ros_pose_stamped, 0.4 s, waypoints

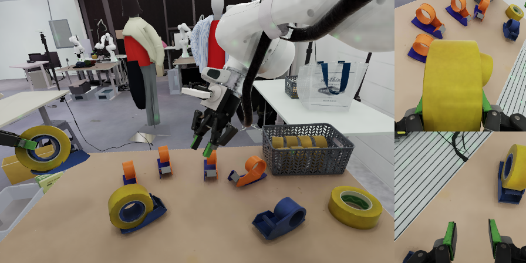R 403 -35 266, -36 49 -79, 73 68 9, 39. L 436 443 285, 32 -76 -56, -75 -57 34, 54. Camera -93 -56 569, 89 5 -45, 2 -100 -7
right_pose: {position: {x: 0.4028, y: -0.0350, z: 0.2663}, orientation: {x: -0.363, y: -0.875, z: -0.166, w: 0.275}}
right_gripper: {position: 0.0389}
left_pose: {position: {x: 0.4360, y: 0.4433, z: 0.2847}, orientation: {x: 0.823, y: -0.322, z: 0.327, w: 0.335}}
left_gripper: {position: 0.0542}

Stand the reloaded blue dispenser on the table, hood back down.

right_pose: {position: {x: 0.3993, y: -0.1479, z: 0.2278}, orientation: {x: -0.422, y: -0.861, z: -0.143, w: 0.244}}
right_gripper: {position: 0.0596}
left_pose: {position: {x: 0.4453, y: 0.4830, z: 0.1908}, orientation: {x: 0.803, y: -0.393, z: 0.389, w: 0.221}}
left_gripper: {position: 0.0138}
